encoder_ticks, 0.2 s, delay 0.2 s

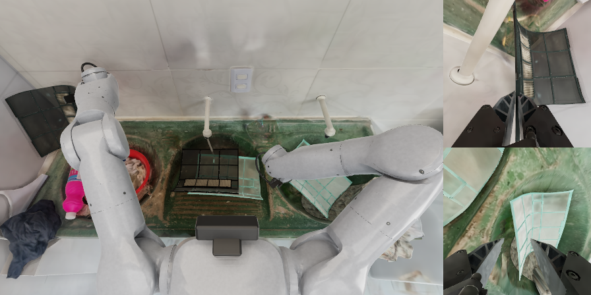R joints -135 56 113 -128 143 38 -48, 327 -243 68, 18 -34 -92, 56 -74 38, 46. L joints 151 72 -75 -46 -4 -26 -32, 596 601 253, 33 73 -60, -69 61 38, 3. Camera 4 2 889, 49 3 -87, 1 -100 -2
512,2685,3337,590,3679,2478,1507,46,3762,2863,1192,1519,2002,1750,1687,3

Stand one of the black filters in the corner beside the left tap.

514,2686,3336,589,3678,2476,1507,46,3724,2856,1198,1448,2054,1780,1781,1
